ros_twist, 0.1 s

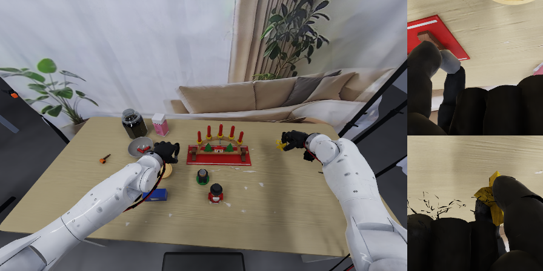R 574 -406 94, 13 64 -76, -92 36 14, 11, tips 16 -139 197, 21 -147 186, -4 -128 129, 4 -129 100, 23 -132 101. L 510 119 97, 10 -53 -84, 99 14 3, 17, tips -9 147 192, 0 163 182, -21 138 96, -6 135 87, 11 128 81. Camera 90 -17 708, 67 1 -74, 1 -100 -1

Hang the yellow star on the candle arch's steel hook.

right_twist: {linear: {x: -0.031, y: 0.064, z: 0.004}, angular: {x: 0.48, y: 0.01, z: -0.10}}
right_gripper: {position: 0.000}
right_thumb: {thumb_x: 0.000, thumb_y: 0.000, thumb_z: 0.000}
right_index: {index_x: 0.000, index_y: 0.000, index_z: 0.000}
right_middle: {middle_x: 0.000, middle_y: 0.000, middle_z: 0.000}
right_ring: {ring_x: 0.000, ring_y: 0.000, ring_z: 0.000}
right_little: {little_x: 0.000, little_y: 0.000, little_z: 0.000}
left_twist: {linear: {x: 0.075, y: 0.157, z: -0.003}, angular: {x: 0.13, y: 0.04, z: 0.20}}
left_gripper: {position: 0.000}
left_thumb: {thumb_x: 0.000, thumb_y: 0.000, thumb_z: 0.000}
left_index: {index_x: 0.000, index_y: 0.000, index_z: 0.000}
left_middle: {middle_x: 0.000, middle_y: 0.000, middle_z: 0.000}
left_ring: {ring_x: 0.000, ring_y: 0.000, ring_z: 0.000}
left_little: {little_x: 0.000, little_y: 0.000, little_z: 0.000}
